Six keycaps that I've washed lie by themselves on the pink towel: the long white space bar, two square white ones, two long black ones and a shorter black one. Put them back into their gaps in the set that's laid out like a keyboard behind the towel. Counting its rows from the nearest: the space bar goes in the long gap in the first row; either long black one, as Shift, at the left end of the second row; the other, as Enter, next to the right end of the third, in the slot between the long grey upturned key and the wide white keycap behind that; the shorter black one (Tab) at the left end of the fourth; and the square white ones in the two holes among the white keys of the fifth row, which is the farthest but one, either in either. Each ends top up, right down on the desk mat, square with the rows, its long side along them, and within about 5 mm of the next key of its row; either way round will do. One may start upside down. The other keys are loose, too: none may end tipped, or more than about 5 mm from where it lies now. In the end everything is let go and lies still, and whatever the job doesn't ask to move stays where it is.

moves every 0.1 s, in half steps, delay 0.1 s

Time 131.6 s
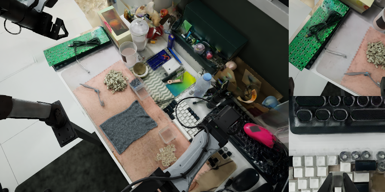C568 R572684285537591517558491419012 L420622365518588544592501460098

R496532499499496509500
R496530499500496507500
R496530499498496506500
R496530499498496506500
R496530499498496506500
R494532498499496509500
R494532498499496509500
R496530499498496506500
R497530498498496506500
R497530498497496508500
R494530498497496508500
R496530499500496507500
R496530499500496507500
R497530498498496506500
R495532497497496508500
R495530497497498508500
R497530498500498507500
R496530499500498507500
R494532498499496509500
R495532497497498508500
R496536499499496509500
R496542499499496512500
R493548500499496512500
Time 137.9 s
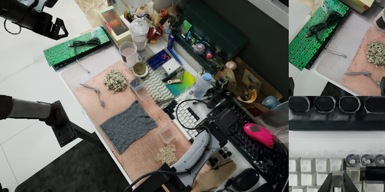C568 R572692285531593519561495421012 L420622365518588544592501460098

R495510497
R495508497
R495508497
R495508497
R495508497
R495508497
R495508497
R495508497
R495508497
R495508497
R497506498
R497504498
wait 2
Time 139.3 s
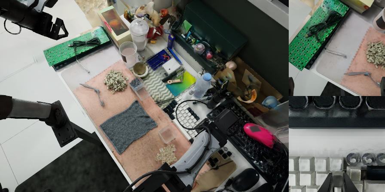C568 R571693285530594518561495421012 L420622365518588544592501460098

hold
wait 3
R502496501500500500504
R502496501
R502496501
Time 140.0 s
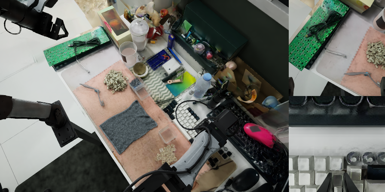C568 R571694285530594518561495421014 L420622365518588544592501460098

R502496501
R501496503
R502496501
R502496501
R502496501
R502496501
R502496501
R506474506502500497500
R511454509507500493500
R514432512510500488500
